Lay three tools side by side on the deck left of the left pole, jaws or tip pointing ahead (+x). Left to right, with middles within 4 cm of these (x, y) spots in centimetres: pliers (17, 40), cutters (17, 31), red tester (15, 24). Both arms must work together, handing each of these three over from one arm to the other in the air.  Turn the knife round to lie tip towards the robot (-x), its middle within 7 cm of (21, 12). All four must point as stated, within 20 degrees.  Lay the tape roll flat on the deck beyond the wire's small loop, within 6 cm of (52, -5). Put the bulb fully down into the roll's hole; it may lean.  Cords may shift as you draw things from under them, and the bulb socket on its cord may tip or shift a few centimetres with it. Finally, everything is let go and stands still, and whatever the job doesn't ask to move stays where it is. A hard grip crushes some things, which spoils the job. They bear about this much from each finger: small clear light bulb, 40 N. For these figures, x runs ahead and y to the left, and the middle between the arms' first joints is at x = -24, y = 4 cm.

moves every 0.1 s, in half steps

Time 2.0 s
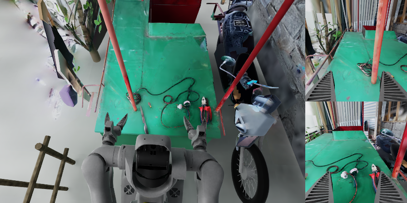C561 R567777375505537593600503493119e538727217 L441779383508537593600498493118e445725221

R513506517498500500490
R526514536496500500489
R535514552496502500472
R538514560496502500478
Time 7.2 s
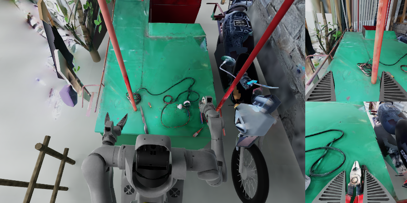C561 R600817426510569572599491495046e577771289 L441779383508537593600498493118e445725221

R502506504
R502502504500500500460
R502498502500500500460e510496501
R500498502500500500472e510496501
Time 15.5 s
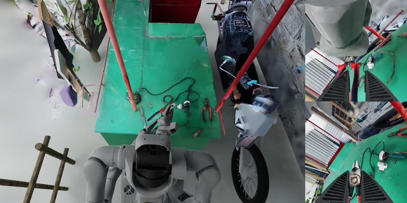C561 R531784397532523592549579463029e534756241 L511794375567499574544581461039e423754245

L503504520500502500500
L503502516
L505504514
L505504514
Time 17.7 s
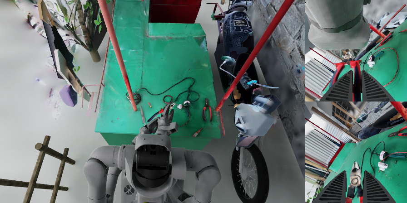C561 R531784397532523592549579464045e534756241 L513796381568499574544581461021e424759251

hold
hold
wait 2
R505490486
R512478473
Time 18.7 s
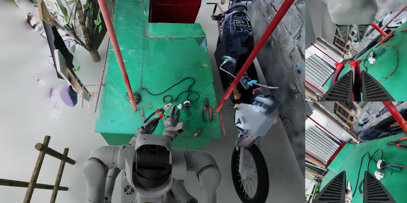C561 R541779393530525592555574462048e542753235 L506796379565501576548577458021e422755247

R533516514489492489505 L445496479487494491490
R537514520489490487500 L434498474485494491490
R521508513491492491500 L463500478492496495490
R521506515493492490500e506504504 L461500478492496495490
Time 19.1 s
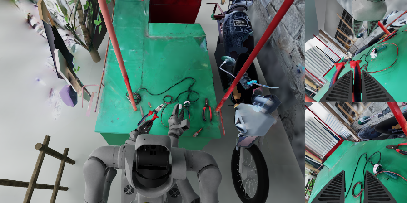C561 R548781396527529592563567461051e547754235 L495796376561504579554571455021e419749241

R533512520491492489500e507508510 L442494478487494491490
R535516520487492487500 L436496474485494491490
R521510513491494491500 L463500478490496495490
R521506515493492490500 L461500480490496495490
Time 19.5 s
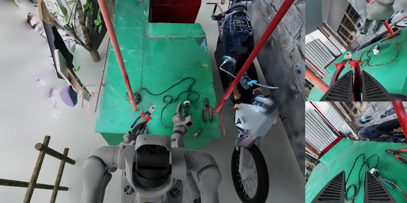C561 R554783400525533591569560460051e550756238 L484795372557507582560564452021e416743237

R533512520489492489500 L441498480487494491490
R537510522489490487500e513518523 L432500474485492491490
R523504517493494490500e499510514 L461502480490496495490
R521510515494494492500 L459502483488496495490
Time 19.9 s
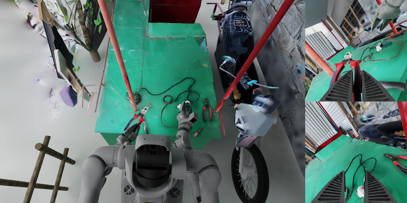C561 R561785403523537590575552460051e553759241 L472795369554511584566557450021e412736233

R533514520491492489500 L439502484485492491490
R537512522489490485500 L433504480483490491490
R521506515491494491500 L459504487490496495490
R523508517493494490500e504516526 L458506495490494493490
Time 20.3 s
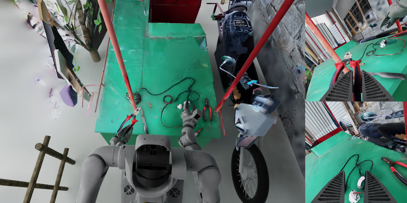C561 R568787407522541589581543460051e558763247 L461795367549515586572548450021e409729231

R537514522491490487500e510520535 L440508502485488487490
R540518524487490487500 L432512500483486487490
R542520525487490485500 L436512508483484487490
R546520529487490483500 L437514518483482485490
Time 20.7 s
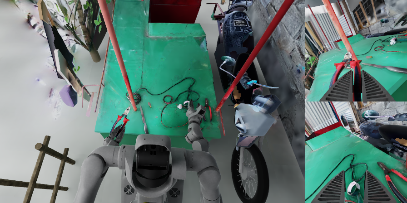C561 R576791411520546586587532463051e563767255 L447797368540521589582535455021e406725230

R540518524489490487500 L447512517487486487490
R542516525489490487500 L451512525487486487490
R546522527487490483500e534512556 L448516533487482485490
R542518523489490485500e527510548 L458512531489484487490
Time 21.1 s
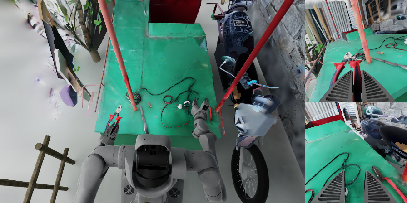C561 R585795416519551584592520467051e570769265 L435801373531526591590522463021e405725231

R542518523489490487500 L458512537489484487490
R548522527487490485500 L451514545489482485490
R542518525489492487500 L458510541491484487490
R542516523489492487500 L460512541491484487490
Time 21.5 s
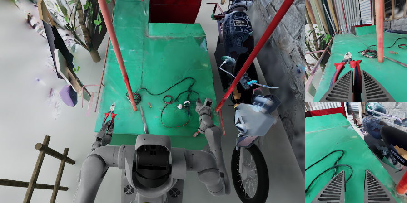C561 R594799421519556581595509472051e578769273 L426805381522531592596510473021e405728233

R548520525487490485500 L455518545489480485490
R546518523489490485500 L457516543489482487490
R541522519491492487500 L472520534494490492490
R537528516491494489500 L484526525498494496490
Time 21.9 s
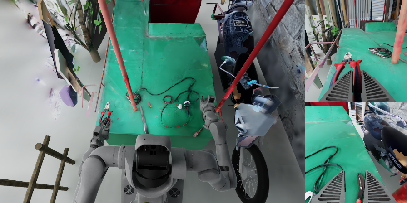C561 R602803425519560578597498477051e586767280 L419809387515536592599501483021e405733236

R527528512491494491500 L487528519500496496490
R523522511494496492500 L489522515500496496490
R517518509496498494500 L495512512
R508518503 L499508510
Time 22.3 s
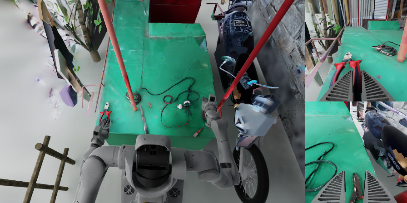C561 R606808427520562576598493480051e589766283 L417814390513536592599500486020e405737238

R504516502 L498510506
R502516502498498498500 L500508506
R502516500 L502502508
R504512500 L502500508
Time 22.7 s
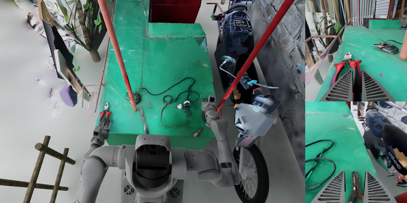C561 R606810427520562576598492481051e590766283 L416817390513537592599499487020e405738239

R502512502 L504502506
R500514500 L504502506
R500510498 L504502504
R500506498 L504500502
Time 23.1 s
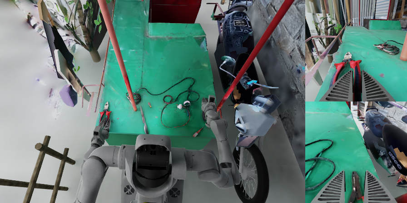C561 R607811428520562576598492481051e590766283 L416817391513536593599499487020e406739240

R500506498 L504500500
R500506498 L504500500
R500506498 L504500500
R500506498
R500504498
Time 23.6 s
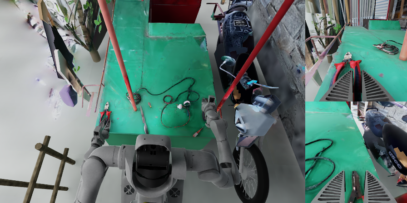C561 R607812428520562576598492481051e589766283 L416817391513536593599499486020e405739240

hold
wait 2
R504514502492506500493 L500500500498500498514
R506528502484510501493 L500500500498500498514
R502524508488508503493 L500500500500500498513
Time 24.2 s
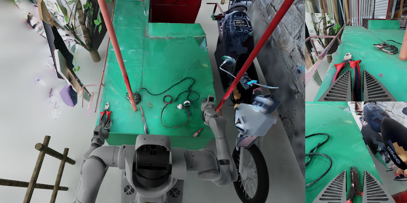C561 R608816427523567570597491477042e588767288 L416817391514536592599499485030e405739240

R501516512494504502500
R500516508 L500490498
R500514506 L500478496
R500506504500502500460 L499468490
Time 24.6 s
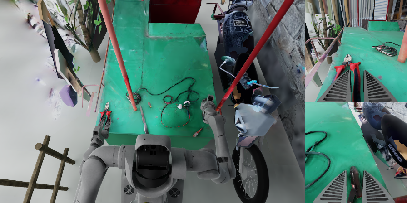C561 R608819428523569569597491476031e586768291 L416814391514535593599499485032e405737239

R500502502498502500460 L499462482
R502500500498500500478 L501460478
R498500500500500502478e510496501 L503468478
R498500500500500502478 L503474480
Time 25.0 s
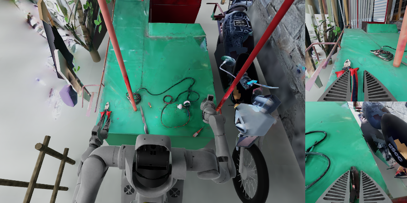C561 R608819429524569568597491475023e587767291 L417806387515535593599499485032e405731235

L501480482
L499484486
L497488488
L497492490
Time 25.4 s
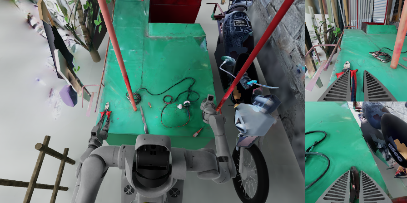C561 R608819429524569568597491475023e587767291 L418802385515535592599499485032e406728232

L500494492
L500494492
L498494492
L498492492
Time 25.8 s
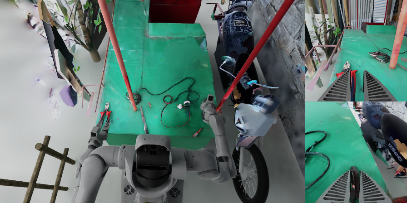C561 R608819428523569568597492475023e587767291 L418800384515535592599499485032e406726231

L498494494
L498498496
hold
L496502498
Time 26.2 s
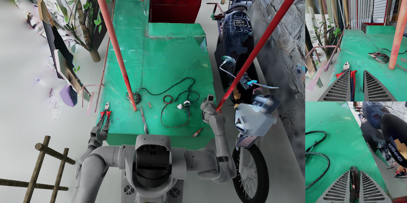C561 R608819429523569568597492475023e587767291 L418799383515535592599499485032e406725230

L496502498
L496502498
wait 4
R496486500502500498490 L518498495504502506500
R490472501504500498490 L535496490509506509500
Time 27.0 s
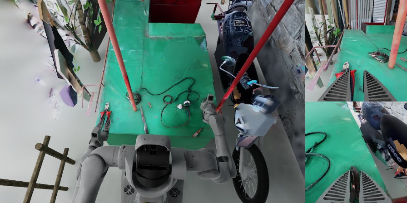C561 R607818429524568569596491475023e587767291 L420800382514535593599501484032e407725230

R476454498510498497490 L551490485513512513506
R472442494514498497490 L559490480515512517506
R472442494516500497490 L557490480513512515505
R465450486516506503490 L555490481513512515506
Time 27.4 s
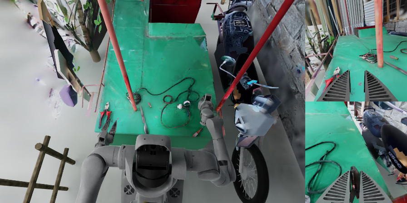C561 R600807428524561575597493475023e584768285 L432798379519528594596513477037e410726229

R453456479517510511490 L559492480515512517505
R450462477517510513490 L557492480515512515500
R448470475515514517490 L561488482515514515505
R440476470515516519490e415516455 L569486484517514517505
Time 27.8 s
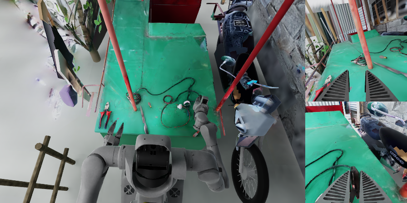C561 R590800423525555580594505467023e574771277 L444797375525521595592527470041e413727228

R448480475513512517490e417512461 L559488486515512515500
R448482473511512519490 L557490486515512515506
R442478472513516521490 L567490486517514517506
R452480475513514519490 L561490488515512513500
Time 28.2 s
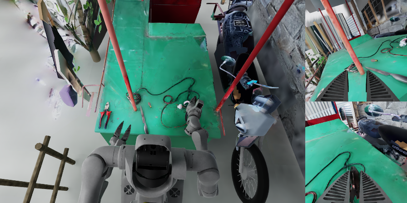C561 R578796418525551582589521460023e559772268 L456795372530514594585541466046e415730228

R456482475513514519490e423488453 L562488492515512513500
R448480471515516519490e411480447 L570488492515514517500
R450484473511514519490 L562488492513514513500
R456486473511514519490 L562488492515514513500
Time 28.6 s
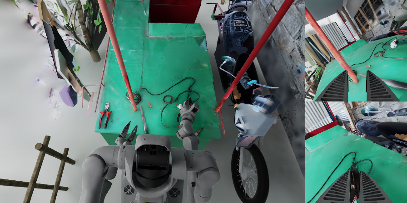C561 R566793414526547585581537455023e545768259 L468793370537509592577553464046e418733229

R450480471515516521490 L572490494517514517500
R458486473511514517490e433464456 L562490496515512513500
R458490473511514517490e431460460 L562488496515512513500
R446488469513516523490 L574488495515516517500
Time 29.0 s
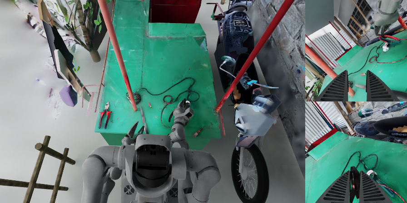C561 R555789409528542586571552452023e534761250 L480792369544505590567565463046e420737231

R460492472511514517490 L562490498513514513500
R487498485504508508490e495490486 L532490500508506505500e510512505
R475494484507510512490 L544492497511508509500
R477490489506508508490e499494490 L540496496508508507500e508512505
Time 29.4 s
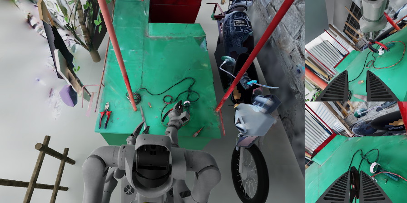C561 R548788405530540587562561450023e531757245 L488791369549502587560572465046e422740232

R498498494e520508499 L518496499e502506504
R479490489508508507490 L540496496506510508500
R475488492509506509490e498492492 L538496496506510508500e504510506
R483494489506506508490 L532492500506506508500
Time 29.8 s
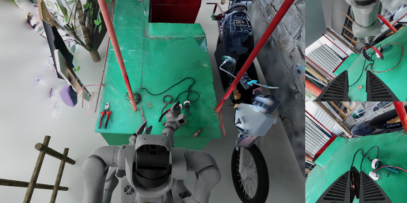C561 R544787403531538587557566451023e531757244 L493790369552501585556575465046e423741233

R492496493504504504490e506502498 L524496497504506506500e502506504
Re522512505 L512496499e498504504
R486492493504506506490 L530500500504504504500
R484488495506504506490e504504502 L530502500504504504500e506512508
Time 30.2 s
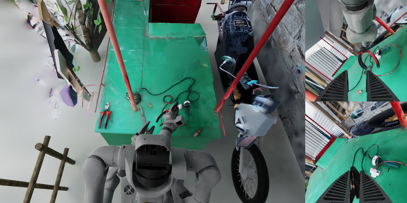C561 R541786401532538587553569451023e533757244 L498789369554500584553577466046e424742233

R483490491506506508490 L534504502504504506500
R488490495504506504490e506506504 L524504500504504506500e504510506
R486492495506506506490 L528502502504504504500
R492488500506504504490e508506505 L522504501e504508506
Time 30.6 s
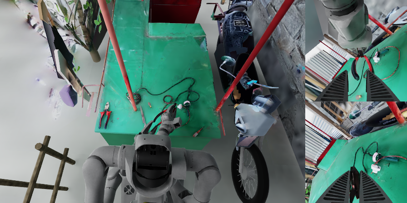C561 R537786399533537587547573451023e533757244 L503789369556499583551580467046e425744235

R490490497504504504490 L524504500502504504500
R488488495506504504490 L528506500504504506500
R494492496504504502490e502504504 L518504499e506506504
R494492496504504502490 L516506501
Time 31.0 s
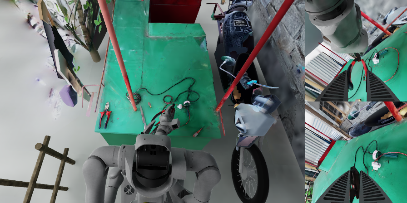C561 R534785398534536587544575451023e533757244 L506790370557499582549581468046e427746236

R492488499506504504490 L520506501
R496492500e504506506 L514504501e504504504
R498490500 L512506499
R496490500504502502490 L516508499
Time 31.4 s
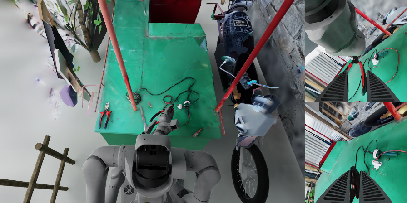C561 R533785397535535587542577452023e533758245 L508790370557499582549581468046e428747236

R494492498 L516508499
R496490500504502502490 L516506501
R498490502e504506508 L512504499e502504502
R498492500 L512504499
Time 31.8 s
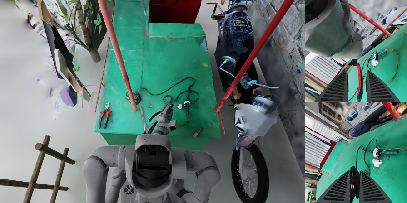C561 R531784397535535587540579453023e533758245 L510790371557499582549581468046e429747236

R496492500502502500490 L514506499
R498492500 L510506499
R502492502 L506504500
R504492502 L506504498
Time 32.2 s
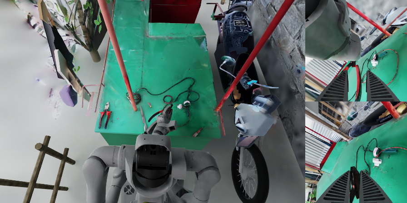C561 R530784396535535587539579452023e533758245 L511791371557499582549581468046e429748237

R504492502 L506504498
R504492504 L506504498
R502494502 L506504498
R502496502 L504502498
hold
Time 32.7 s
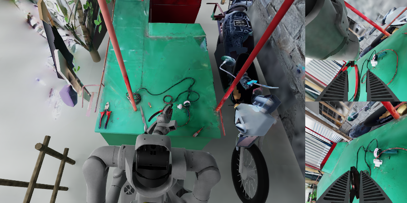C561 R531784397536534587539579453023e533758246 L511791371557499582548581468046e429748237

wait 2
L505510516498498504492
L510516529499496508492
L505508524498498504495
L503506522498498502500
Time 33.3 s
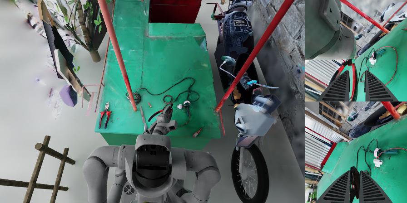C561 R531783397536534587539579453023e533758246 L513793375556502583545583467038e432750238

L503506524
L503504518
L503506516
L505506516
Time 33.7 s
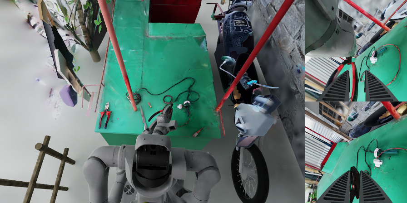C561 R531783397536534587539579453023e533758246 L514795378556502583545583467038e433752240

L503504516
L500502508
L500502508
L501502510
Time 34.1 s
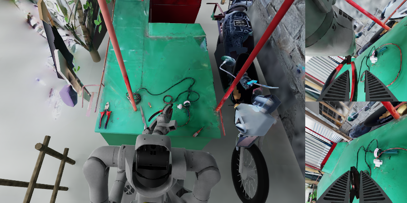C561 R531783397536534587539579453023e533758246 L514795380556502583545583467038e433753242

L501502512
L501502512
L499502510
L498500506500498500462
